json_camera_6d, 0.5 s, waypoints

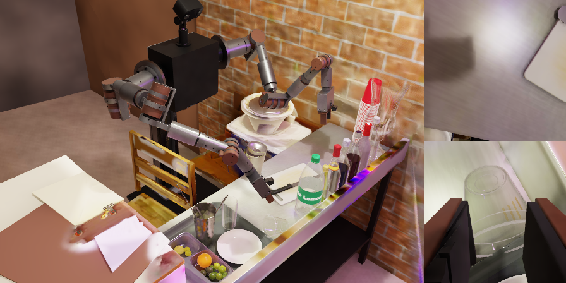R 221 218 1634, 55 72 42, 22 37 -90, 20. L 544 -107 2013, 9 92 37, -47 37 -80, 72. Base. Camera 1283, 0 -83 -56
{"right": {"position": [0.221, 0.218, 1.634], "rotation": [0.809, -0.587, -0.042, 0.219, 0.365, -0.905], "gripper": 0.020}, "left": {"position": [0.544, -0.107, 2.013], "rotation": [0.878, 0.105, -0.468, -0.471, 0.365, -0.803], "gripper": 0.072}, "base": [0.000, 0.000, 0.000]}

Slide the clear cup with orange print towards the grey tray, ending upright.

{"right": {"position": [0.215, 0.245, 1.633], "rotation": [0.829, -0.559, -0.001, 0.226, 0.337, -0.914], "gripper": 0.018}, "left": {"position": [0.544, -0.107, 2.013], "rotation": [0.878, 0.103, -0.468, -0.471, 0.365, -0.803], "gripper": 0.072}, "base": [0.000, 0.000, 0.000]}
